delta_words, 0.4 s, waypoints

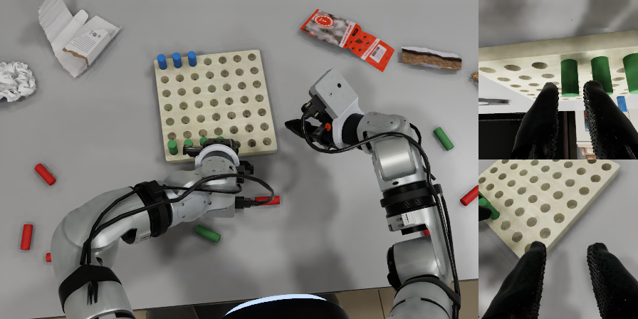R 95 898 392, -67 59 45, 65 17 74, 30. L -29 920 354, 1 78 63, -100 -1 3, 18. Camera 963, 0 94 34, 100 0 0

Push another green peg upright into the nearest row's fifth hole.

R right 61 down 6 near 38 tipnear 13 cw 15 tipright 2 open 1 L left 14 up 28 away 10 tipaway 2 ccw 4 tipright 4 close 1
